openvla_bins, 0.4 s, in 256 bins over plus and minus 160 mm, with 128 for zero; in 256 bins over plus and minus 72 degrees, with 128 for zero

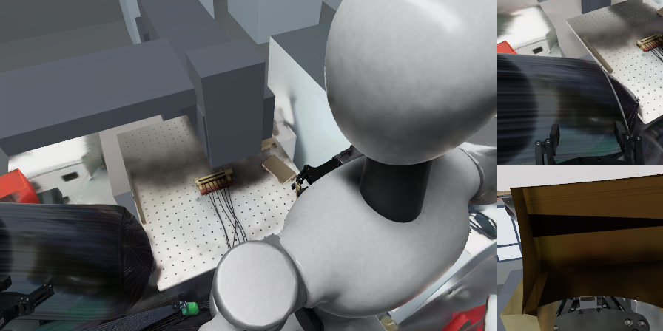R 133 59 873, -84 43 -33, 54 64 -54, 18. L -395 211 592, 0 -27 96, 100 0 0, 70. Camera 816, 0 -65 -76

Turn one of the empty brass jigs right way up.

131 127 130 124 123 132 56 128 128 128 128 128 128 255
